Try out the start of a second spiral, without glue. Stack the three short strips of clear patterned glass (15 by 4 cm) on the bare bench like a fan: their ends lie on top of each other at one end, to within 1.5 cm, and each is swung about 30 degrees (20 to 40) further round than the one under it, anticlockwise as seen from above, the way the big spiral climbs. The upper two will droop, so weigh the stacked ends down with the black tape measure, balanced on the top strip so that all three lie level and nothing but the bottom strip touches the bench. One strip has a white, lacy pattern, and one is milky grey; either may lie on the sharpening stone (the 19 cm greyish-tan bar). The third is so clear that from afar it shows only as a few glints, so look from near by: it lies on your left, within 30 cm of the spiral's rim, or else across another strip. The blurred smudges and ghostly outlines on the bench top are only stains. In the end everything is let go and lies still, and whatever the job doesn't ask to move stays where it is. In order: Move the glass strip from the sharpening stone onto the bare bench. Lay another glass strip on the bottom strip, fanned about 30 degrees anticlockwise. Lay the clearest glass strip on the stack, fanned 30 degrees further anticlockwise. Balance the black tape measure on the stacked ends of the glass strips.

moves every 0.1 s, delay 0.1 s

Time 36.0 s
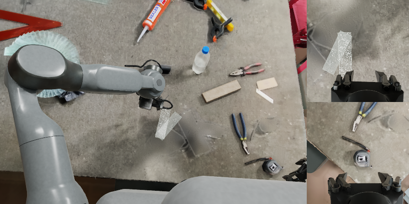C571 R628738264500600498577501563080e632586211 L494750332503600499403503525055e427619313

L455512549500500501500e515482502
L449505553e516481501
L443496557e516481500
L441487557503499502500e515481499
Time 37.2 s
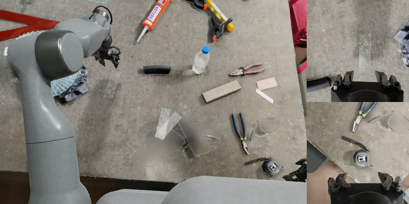C571 R628738264500600498577501563080e632586211 L449738377502600500403502524055e441602313

L500499502
hold
L499499502
hold
hold
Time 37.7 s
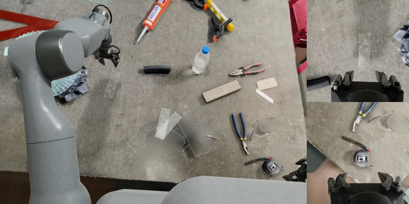C571 R628738264500600498577501563080e632586211 L449737378501600501403501524055e441602313

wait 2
L499509496
L498519492
L498525488
L497526487
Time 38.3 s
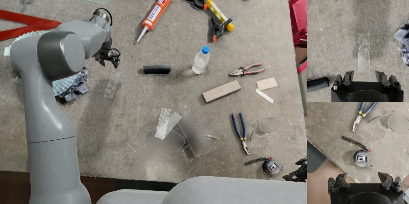C571 R628738264500600498577501563080e632586211 L449741376501600501403501524055e441604313

L497525488500500500500
L496525488e489514502
L497525487e488516502
L499525488
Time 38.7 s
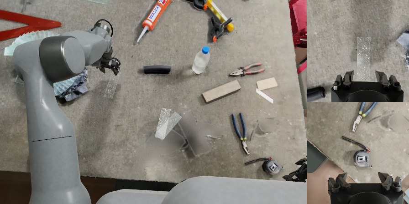C571 R628738264500600498577501563080e632586211 L447752372501600501403500524055e439610314

L500525489500501500500
L498526490
L498524492
L498522496e493520501
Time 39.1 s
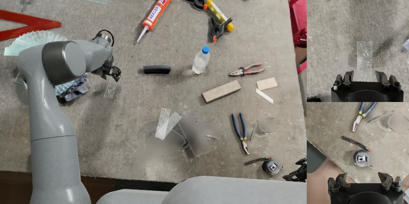C571 R628738264500600498577501563080e632586211 L447760369501600501403500525055e438615315

L499517500e492517500
L500513500
L500509500
L500506501
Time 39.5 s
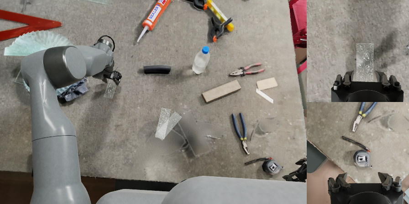C571 R628738264500600498577501563080e632586211 L446767368500600501403500525055e437621316

L500504501
L501502501
L501501500500500499474
L501501500500500499474e495502499
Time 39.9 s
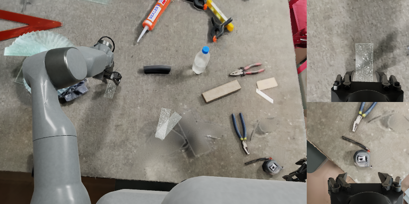C571 R628738264500600498577501563080e632586211 L446768368501600501403500525052e437622316

L500500501500500500482
L500500500500500500488
L500501500500500500488
L500501500500500500488
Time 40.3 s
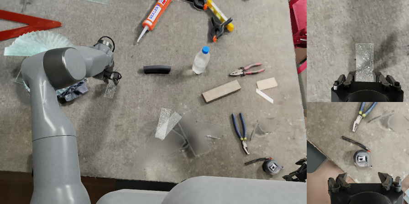C571 R628738264500600498577501563080e632586211 L446768368501600501403501525043e436622315

L500494500
L500487499
L501476499
L502470498
L508467490
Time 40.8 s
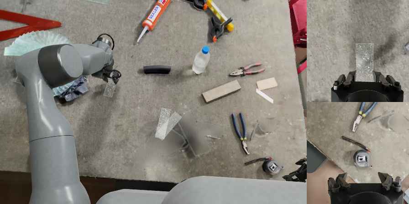C571 R628738264500600498577501563080e632586211 L447762368501600501403501526043e435617315

L514467483
L519472478
L520477479
L513488486e495487495
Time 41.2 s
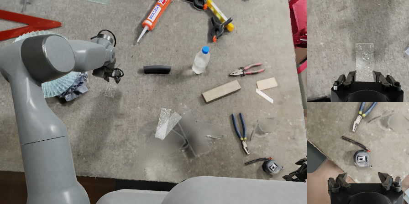C571 R628738264500600498577501563080e632586211 L452749361501600501403500525043e434605312

L506495494e494496498
L501499498
hold
hold
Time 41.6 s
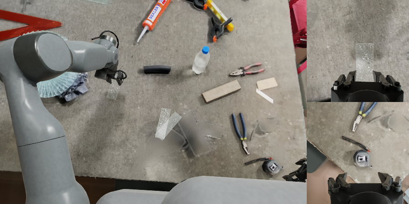C571 R628738264500600498577501563080e632586211 L454748360501600501403501525043e433602311

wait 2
L505501499e499501500
L519505497502498498490e498504501
L540510492505496495490e497508502
L556512484505493494490e497512503
L566510474504490494490e496516503
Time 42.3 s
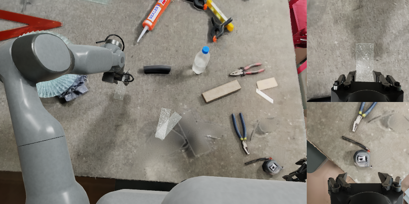C571 R628738264500600498577501563080e632586211 L464750359504600507402502521043e432604312

L569505466503487495490e496518503
L564499455500485496490e495519503
L556493446498484498490e495519502
L545487441495484500490e495518502
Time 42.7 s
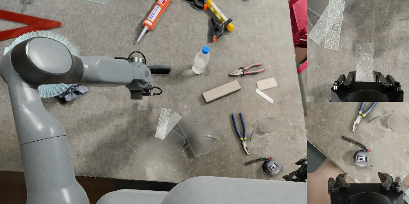C571 R628738264500600498577501563080e632586211 L488751346506599513400506500043e431611313

L536484437492485501490e495517501
L526482443492488502490e496514501
L517485453493491502490e497511501
L510490470495495501490e498507500
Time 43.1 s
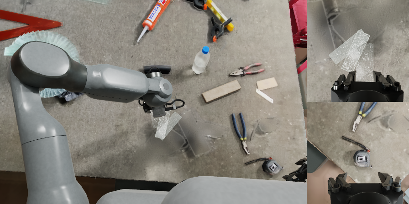C571 R628738264500600498577501563080e632586211 L500744324501600504402502479043e429617314

L504496487e498503500
L501500496
hold
hold
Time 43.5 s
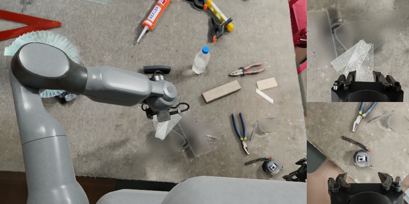C571 R628738264500600498577501563080e632586211 L501743319500600501403501476043e429619314

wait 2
L500510499
L500520499
L499527500
L499527501
L499526501
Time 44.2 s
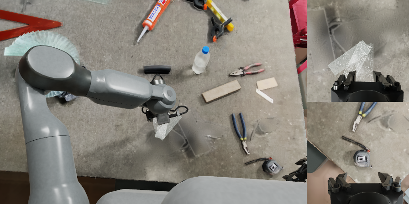C571 R628738264500600498577501563080e632586211 L501750318501600501403501476043e430623314

L499526501e502523501
L500525501e502522500
L500523500
L500517502
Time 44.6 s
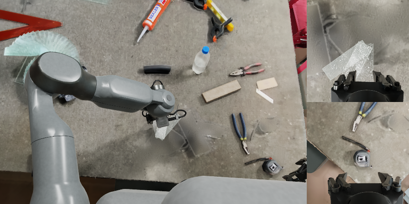C571 R628738264500600498577501563080e632586211 L501760318500600501403501476043e432631315

L500513502
L500509502
L500507501
L500505501
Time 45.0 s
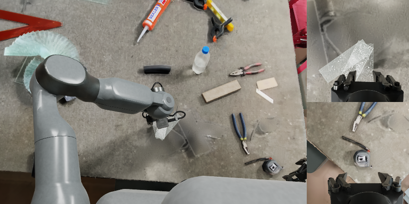C571 R628738264500600498577501563080e632586211 L501765318500600501403501476043e433634315

L501503501
L501501502500500500514
L500501501500500500514
L500501501501500500512
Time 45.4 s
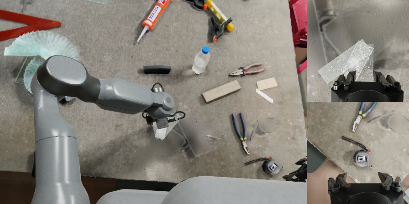C571 R628738264500600498577501563080e632586211 L501766318500600501403501476048e433635315

hold
hold
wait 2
L500491500
L500481500
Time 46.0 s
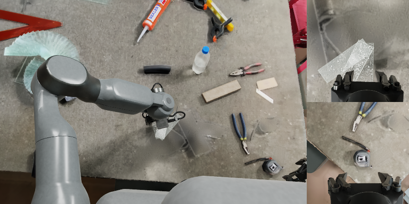C571 R628738264500600498577501563080e632586211 L501766318500600501403501476055e433634315

L496468502
L491461502
L477461501
L466464500
